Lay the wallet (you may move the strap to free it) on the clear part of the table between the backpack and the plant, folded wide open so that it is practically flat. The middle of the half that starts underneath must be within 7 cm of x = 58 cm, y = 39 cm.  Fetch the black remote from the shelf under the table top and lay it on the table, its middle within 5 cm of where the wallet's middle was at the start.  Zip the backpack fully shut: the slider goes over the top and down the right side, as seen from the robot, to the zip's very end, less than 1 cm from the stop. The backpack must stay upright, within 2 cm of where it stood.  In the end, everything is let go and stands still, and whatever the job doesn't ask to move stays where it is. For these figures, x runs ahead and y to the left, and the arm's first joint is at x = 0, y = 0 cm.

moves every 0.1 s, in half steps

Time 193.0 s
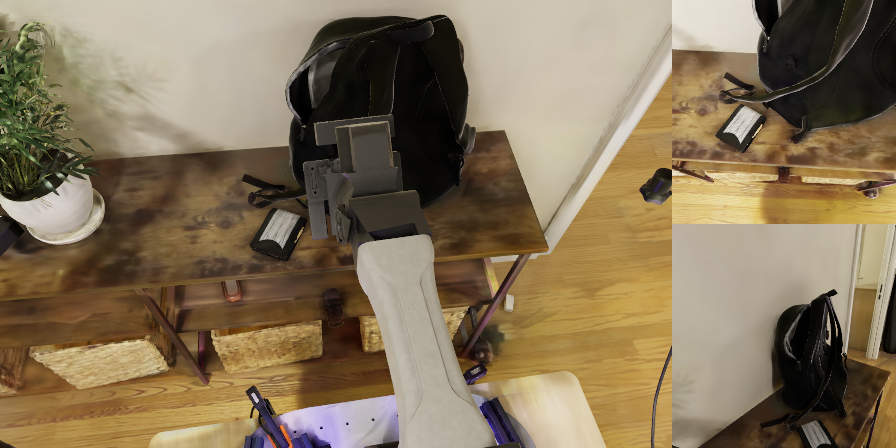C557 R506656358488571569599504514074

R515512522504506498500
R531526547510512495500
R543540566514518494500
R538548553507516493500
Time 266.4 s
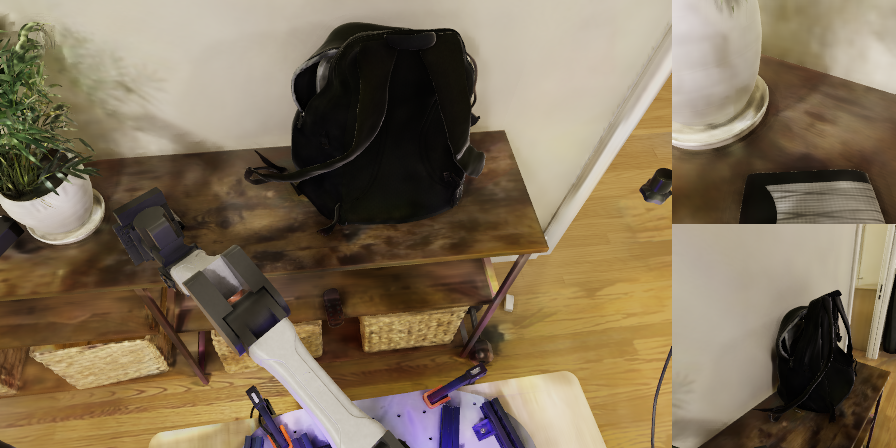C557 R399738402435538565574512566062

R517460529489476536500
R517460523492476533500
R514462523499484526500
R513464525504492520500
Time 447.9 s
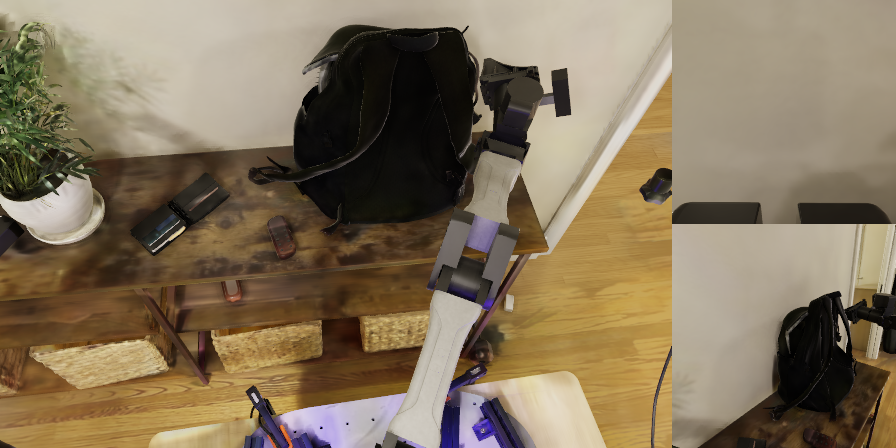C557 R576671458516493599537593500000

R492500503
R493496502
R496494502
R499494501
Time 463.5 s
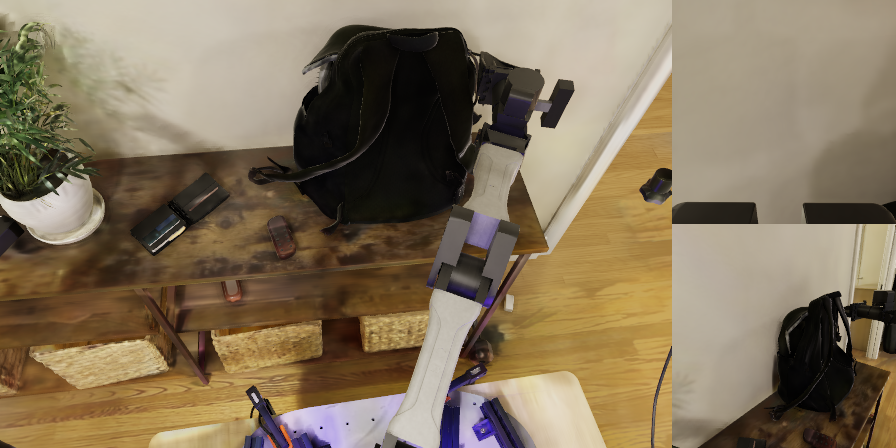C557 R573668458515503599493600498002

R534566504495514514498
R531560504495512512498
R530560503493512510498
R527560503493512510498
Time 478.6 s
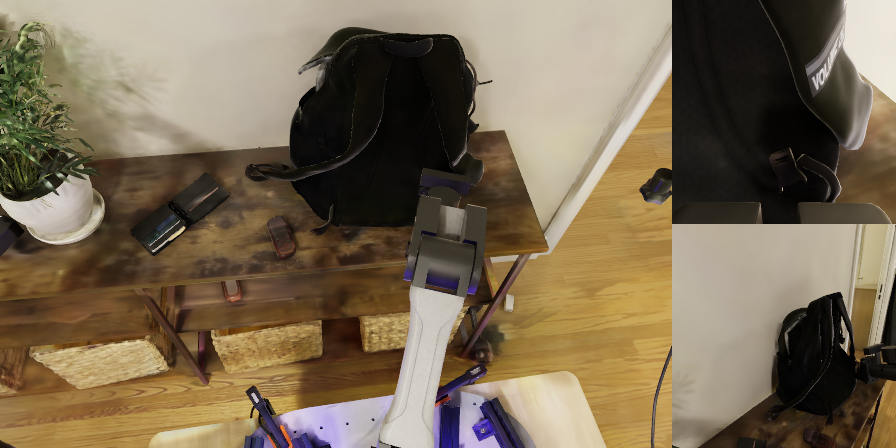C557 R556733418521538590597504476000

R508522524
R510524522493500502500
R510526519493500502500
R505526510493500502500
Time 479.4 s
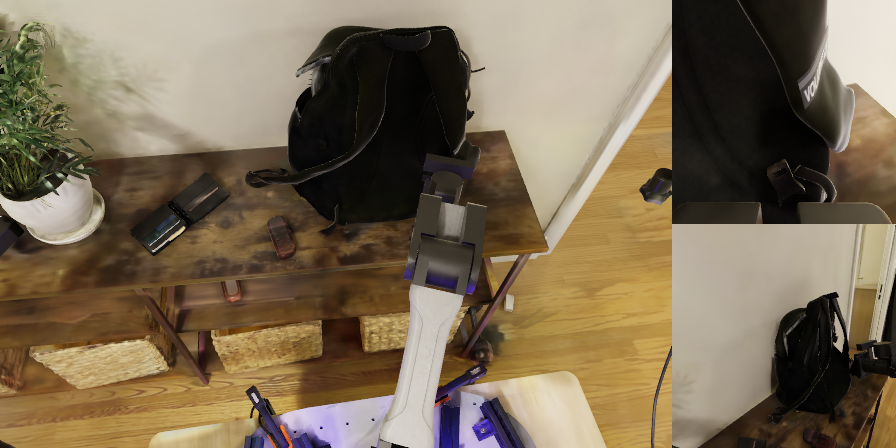C557 R559732426522537590597504475000

R506532505492498503500
R504534504492498503500
R503534500492498503500
R501536496492498503500
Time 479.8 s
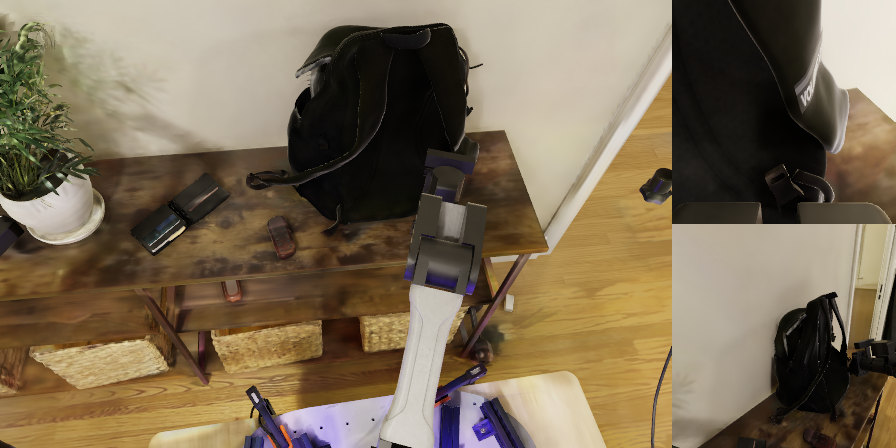C557 R560732429522537590597503475000

R500536492492498503500
R499536489492498503500
R498538487492498503500
R498538487492498503500
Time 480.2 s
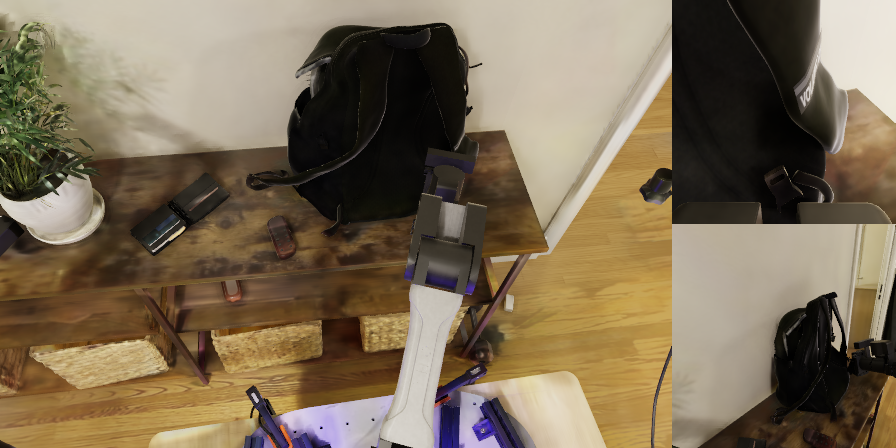C557 R560732429522537590597503475000

R498538487492498503500
R498536487492498503500
R496536486492498503500
R496536486492498503500
R498536490492498503500
R500534494492498503500
R501532499492498503500
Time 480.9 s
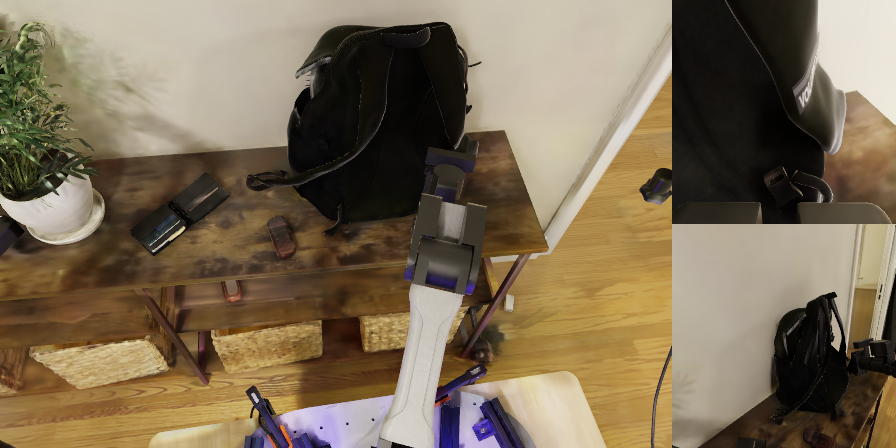C557 R560732430522536590597503475000

R501532499490498505500
R501532499490498505500
R503530497490498505500
R500530494490498505500
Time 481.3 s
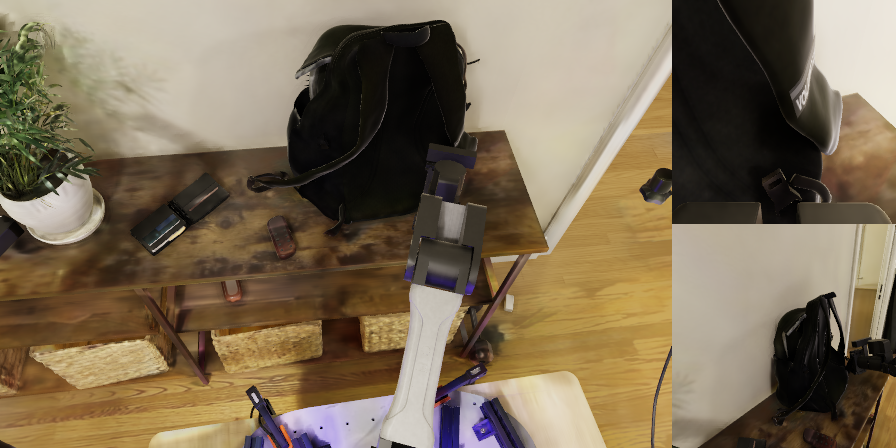C557 R561731432522537590597503475000

R500532492490498505500
R499532489492498503500
R498532487492498503500
R498532487493498505500
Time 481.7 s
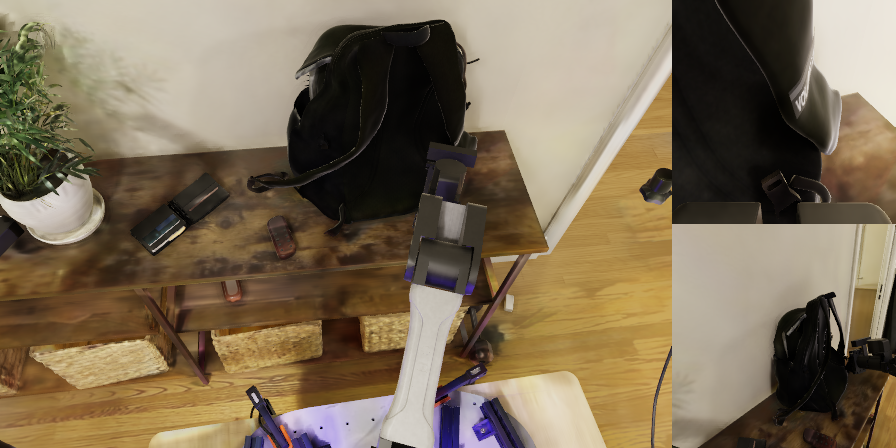C557 R561731432522537590597503475000

R498532487493498505500
R498530487493498505500
R498530487493498505500
R496514475492498503500
R491496462492498503500
R489480450493498502500
R486450447
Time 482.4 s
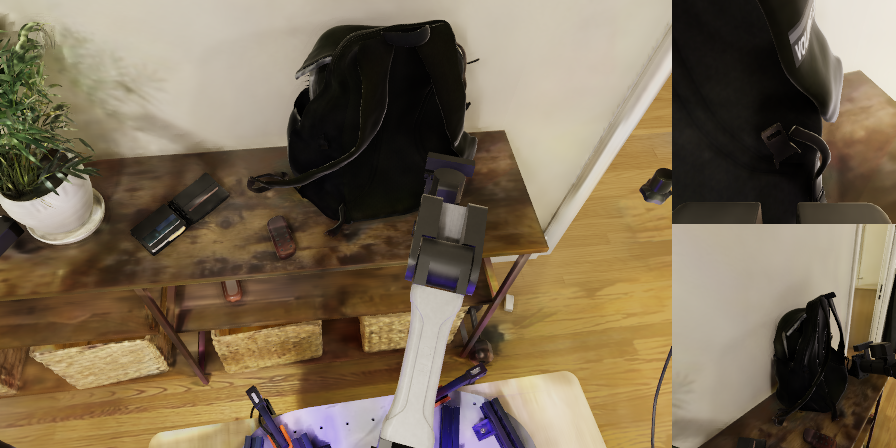C557 R559738425521545587597504475000

R492408455503498500514
R500356473514498496509
R509342505524498494529
R515358525528498493516
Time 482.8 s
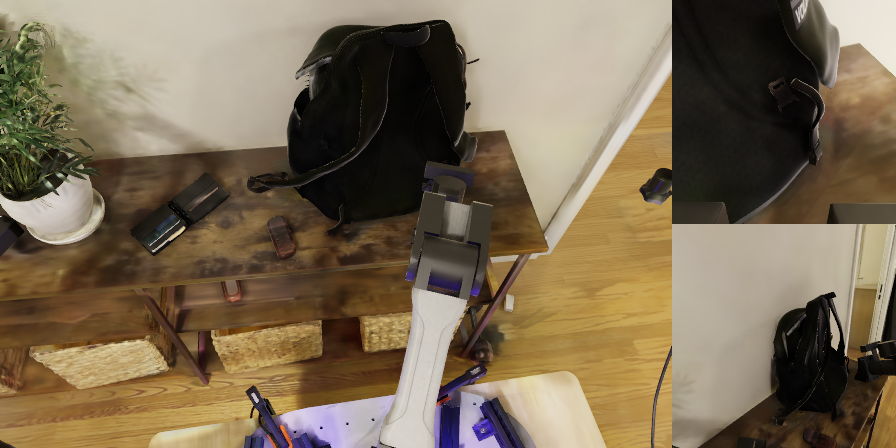C557 R557733417519550585597505476025

R515366498521498495514
R512368463514496496500
R512346438512494495521
R515350471517496493521
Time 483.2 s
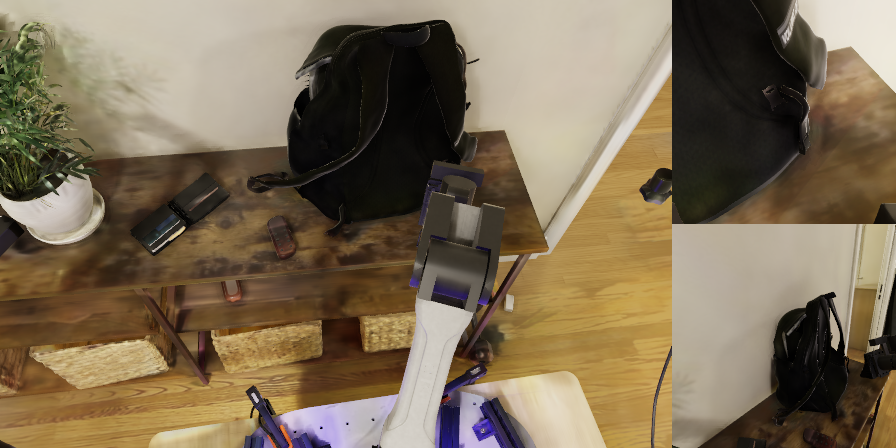C557 R558724409517551584597506477047

R516346474519494493512
R509358460514494494519
R503366428507492495521
R506388449507494495512
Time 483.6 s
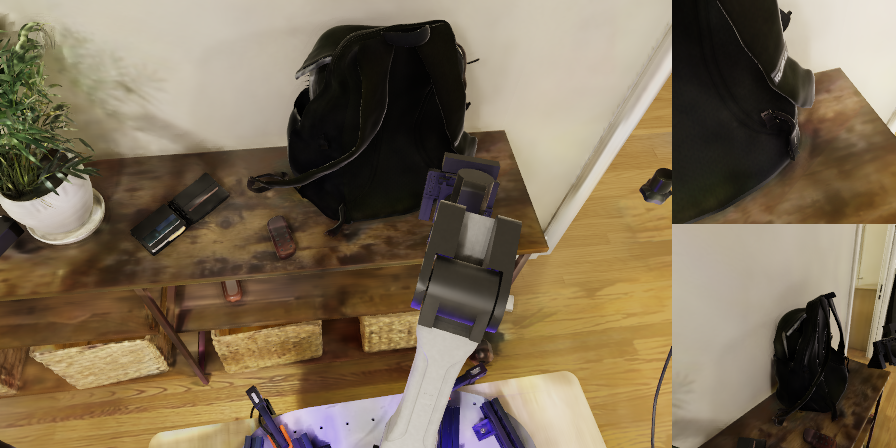C557 R559711402516550585597506478076

R506410478511496494500
R501440496511496494500
R497460495507496495500
R498458496508496494500
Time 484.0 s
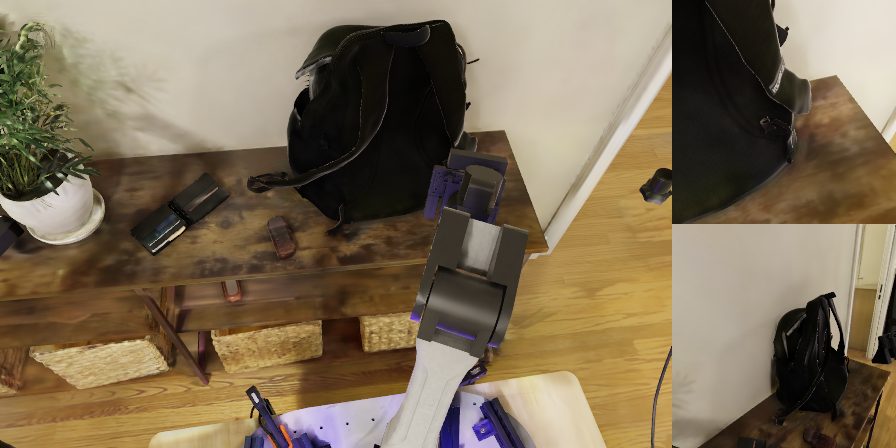C557 R560705400515550586598506480074

R499456499510498495500
R501454501510498495500
R503452505512500495500
R505464507510500495500
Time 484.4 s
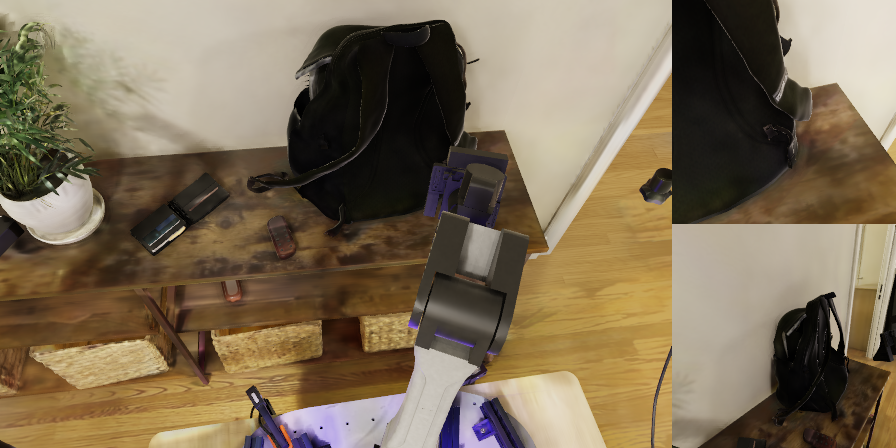C557 R559701399515547587598505481074

R503484505
R503500503
R503502503
R503502503
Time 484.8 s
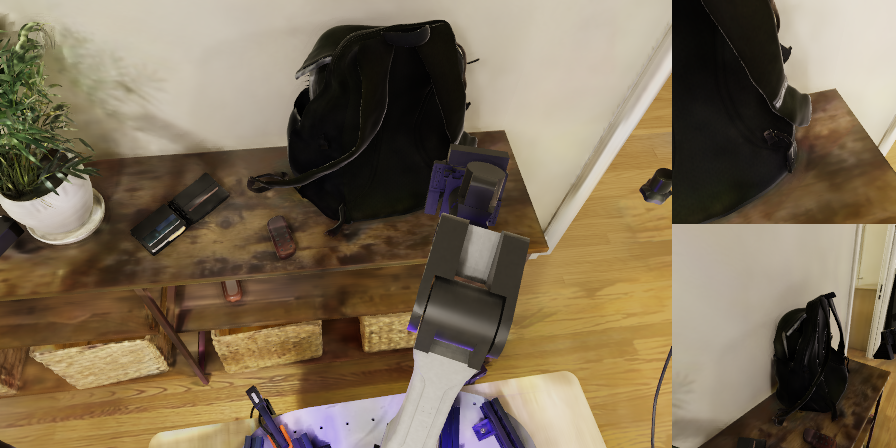C557 R559699399515546588598504481074

R503502503
R503502503
R501504501
R500506500
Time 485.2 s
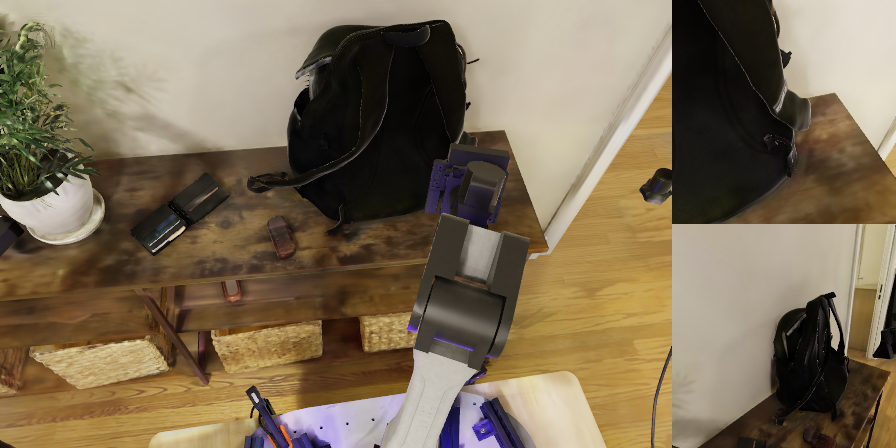C557 R559699400515545588598504481074

R501508499
R501508499
R501508499
R501508499
R500508497
R501508499
R501508499
R501508499
R499508499
R499508499
R499508499
R499506499
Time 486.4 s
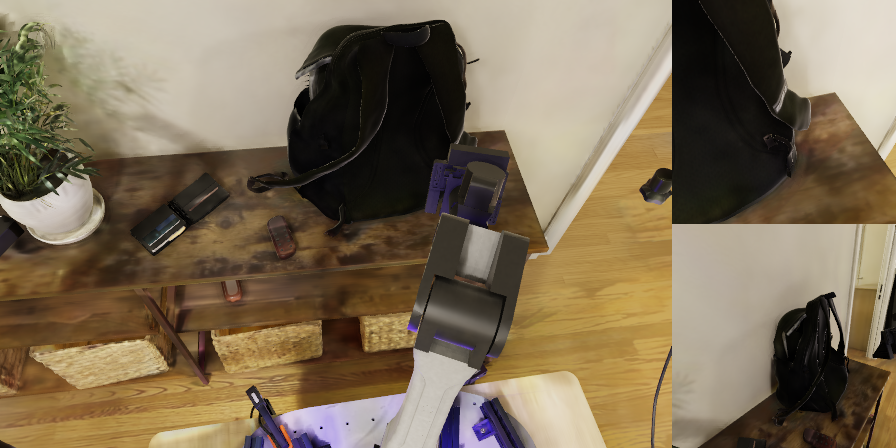C557 R559699400515545588598504481074

hold
hold
hold
hold
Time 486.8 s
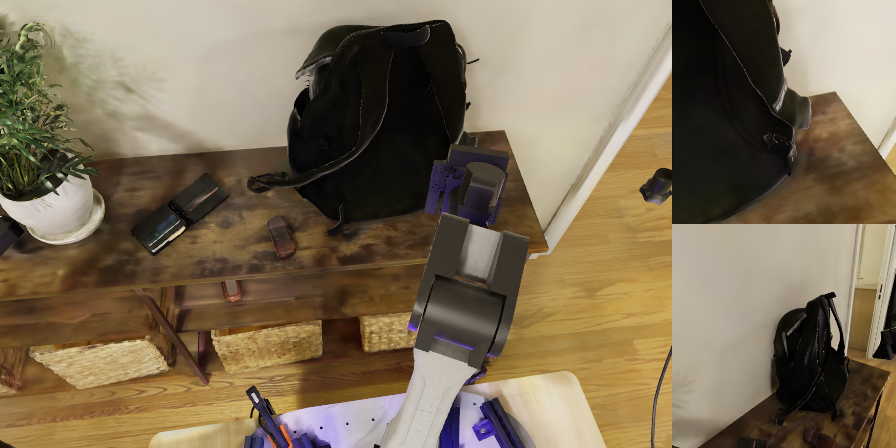C557 R559699400515545588598504481074

hold
hold
hold
hold
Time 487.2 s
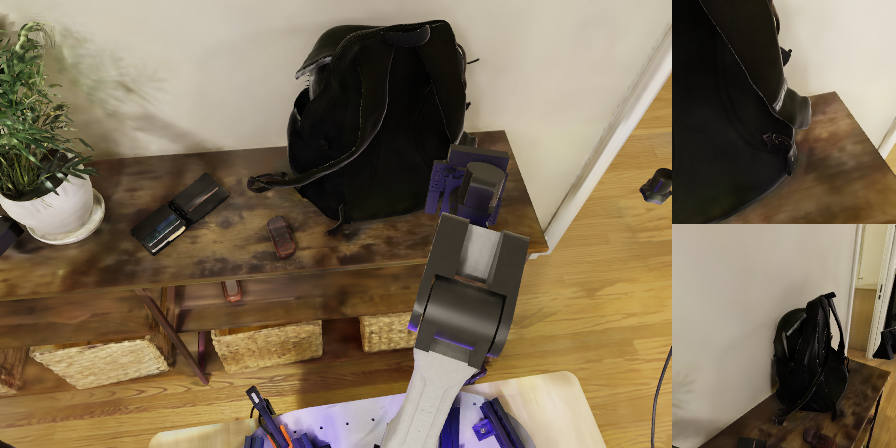C557 R559699400515545588598504481074

done
